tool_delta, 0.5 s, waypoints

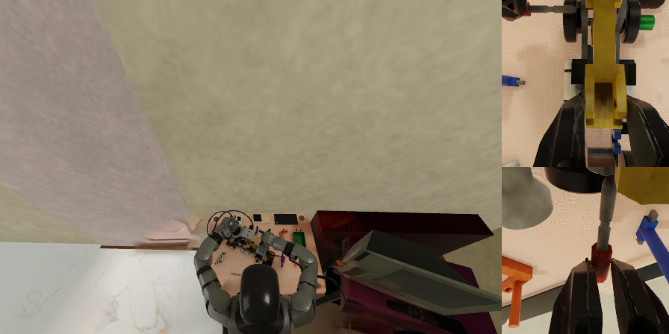R 108 1082 402, 1 92 40, -91 -16 38, 11. L 2 1047 363, 50 84 -21, -38 -1 -93, 24. Camera 1145, 2 77 64, 100 -2 0

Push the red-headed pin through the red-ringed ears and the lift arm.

R502501499500500500489 L501501502500499500476
